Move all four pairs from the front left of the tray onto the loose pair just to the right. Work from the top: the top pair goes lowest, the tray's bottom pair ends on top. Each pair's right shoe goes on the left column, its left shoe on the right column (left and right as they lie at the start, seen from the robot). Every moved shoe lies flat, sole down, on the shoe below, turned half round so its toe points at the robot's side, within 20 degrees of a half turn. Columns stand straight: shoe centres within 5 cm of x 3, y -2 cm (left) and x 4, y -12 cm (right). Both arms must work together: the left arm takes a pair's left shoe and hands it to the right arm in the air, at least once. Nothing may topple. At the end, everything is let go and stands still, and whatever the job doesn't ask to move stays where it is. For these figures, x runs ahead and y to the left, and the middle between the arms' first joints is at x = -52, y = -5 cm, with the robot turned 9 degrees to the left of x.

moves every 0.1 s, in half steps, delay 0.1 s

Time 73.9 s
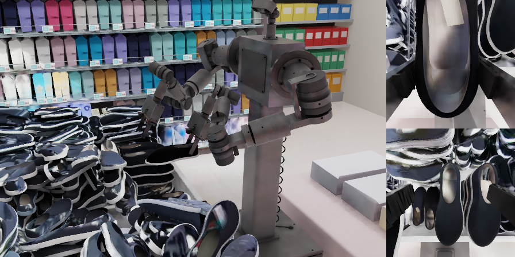C521 R437677685456589484464499593090e487659759 L493690666459590486468500595055e522646600

R515502506500474500500 L476500506500526500490
R515502506500468500500 L476500508499534502490
R514504507500466500500 L476498506499534502490
R514502507500466500500 L476500506500534500490e505506470
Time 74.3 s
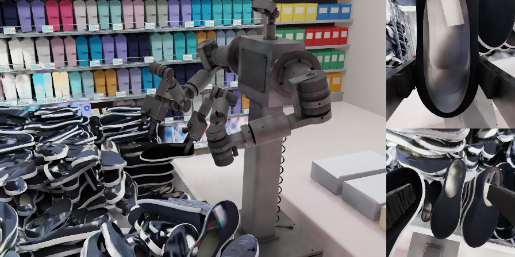C521 R441677686461588474444499583090e486664763 L488690668456590496490500600055e522644595

R514502507500466500500 L475500506499532502490e508510471
R514502507500466500500 L478502507499532502490
R514502507500466500500 L476500506500534500490
R515502506498466499500e501516515 L475500506500534500490
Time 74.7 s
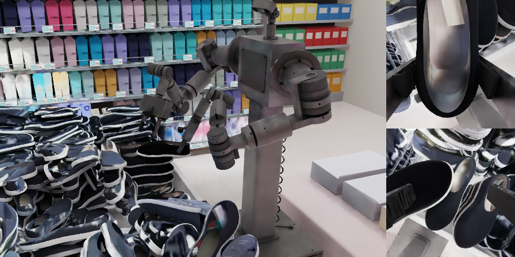C521 R445677687469588465423499564090e483668767 L483690671456590508518500598055e523644588

R515502506498466499500e501514513 L475498506499534502490
R517502506500466500500 L477500504499534502490e508504473
R516500508500466500500 L477500504500534500490e509506476
R516500508500466500500 L478500507502534501490
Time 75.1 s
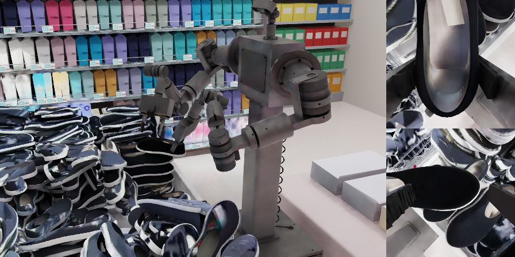C521 R449677688482588456407500537090e481670771 L477690673460589521548500588055e524643581

R514502507500466500500 L476500506502532501490
R512502507500468500500 L476500506500530500490
R507500505500482500500 L486498503499518502490
R508498503500484500500e505500498 L489498502500516500490
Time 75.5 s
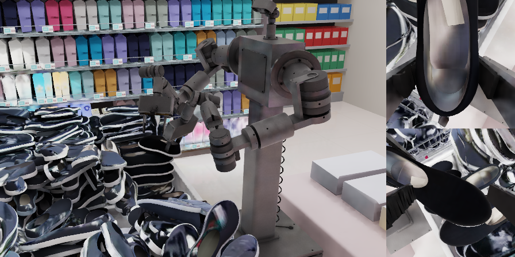C521 R452678689492588453401499516090e479671774 L473690674465589530565500576055e524641577

R511498504500476500500e503500497 L485498505500524500490
R511498504498480499500 L484496503502520501490
R509492503500476500500 L483492505502526501490
R513488505500466500500 L481486506499534502490
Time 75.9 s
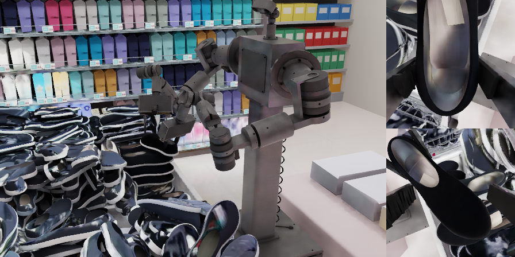C521 R455677690501588453400499497090e478669774 L470690676472589537579500561055e524639576

R513486505498466499500 L479484505500534500490
R511486506500466500500 L480484508502534501490
R511486506500470500500 L480484508502528501490
R511486504500476500500 L480484508500524500490
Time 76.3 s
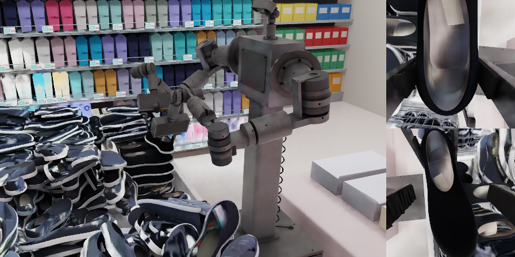C521 R458674691512588454404499473090e474666773 L466687677481588543591500541055e522635577

R508492503500488500500e503492491 L490490505500512500490
Re509500493 L497498501
hold
hold
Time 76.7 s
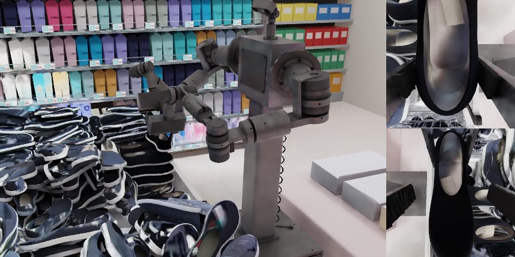C521 R459672692516588455406500466090e474665772 L464685678484588544594500534055e521633579

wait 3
R501510496
R503520492
R503522492
R503524492
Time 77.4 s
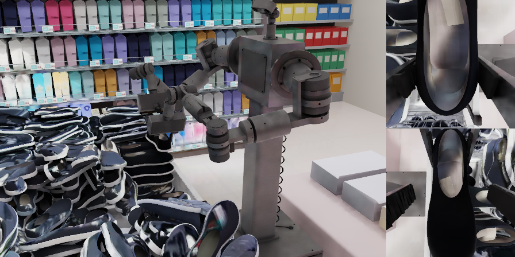C521 R459675691516588455406499466090e475666773 L464685678484588544594500534055e521633579

R503524492
R505522493502500501500
R505522491e520508492
R503524491e522510493
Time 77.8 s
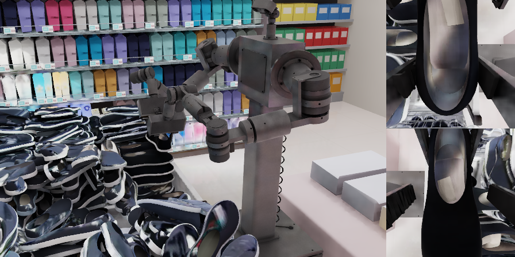C521 R460681689515588456406499466090e477668773 L464685678484588544594500534055e521633579

R505522491
R505522491
R504516495502500501460
R502506501502500501460
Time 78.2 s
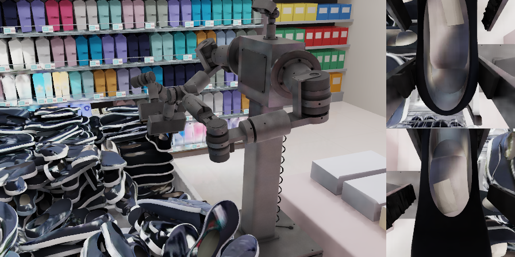C521 R461685687515588456406499466077e480670772 L464685678484588544594500534055e521633579

R500502500500500500460
R500500500500500500460
R500500500500500500460
R498500499500500500460
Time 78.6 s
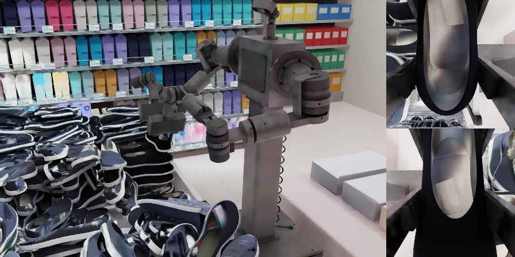C521 R461685687516588456406499466053e480670772 L464685678484588544594500534055e521633579

R498500499500500500460 L501498498500500500540
L501498498500500500540
R497500508 L504500489499500502527
R495500513 L508500477
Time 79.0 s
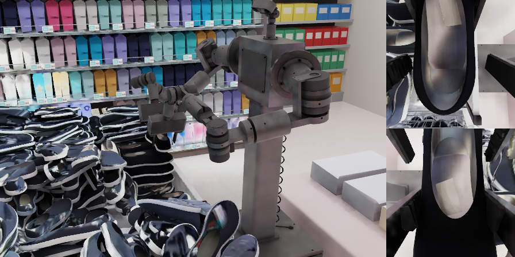C521 R461685687515588456406499466052e480670773 L464685677484588544594500534095e521633578

R495500513e508506503 L508500473
R495500513e508506501 L507500475
R495500513 L510500478
R491500514 L512500479
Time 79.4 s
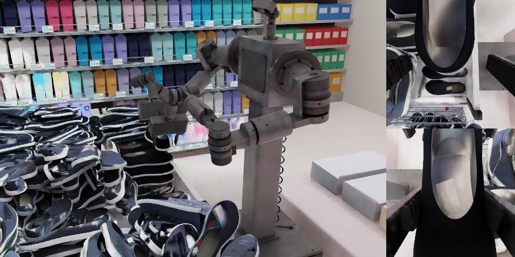C521 R459685690515588456406499466052e480671773 L466685672483588544594501534096e523634573

R484500513500510500490 L515500482501490498500
R483500513500520500490 L518500485501480498500
R481502512500528500490 L519500488500474500500
R476502513500532500490 L521502490500468500500
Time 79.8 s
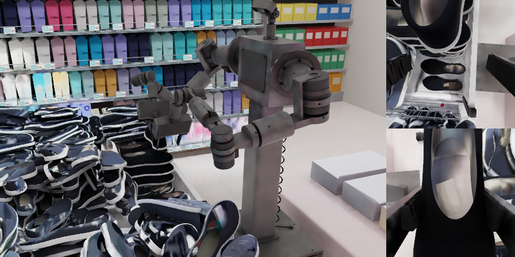C521 R456685693510589455403499477052e481673775 L470685669479588542590500544096e525635569

R476500513500534500490 L524502492500466500500
R476500513500534500490 L524500492500466500500
R479500511500534500490 L522500491500464500500
R477500511500534500490 L524502492500464500500
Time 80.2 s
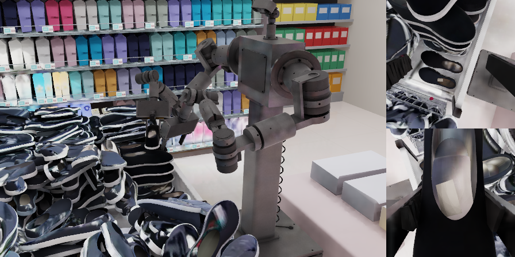C521 R450685696498589454400499504052e483676776 L474685667468588535574500567096e527638568

R477502511500534500490 L524502494500466500500
R478500513500534500490 L524500494500468500500e502532522
R479500511500534500490 L524500492500466500500e504536529
R477500511500534500490 L525502494502466501500
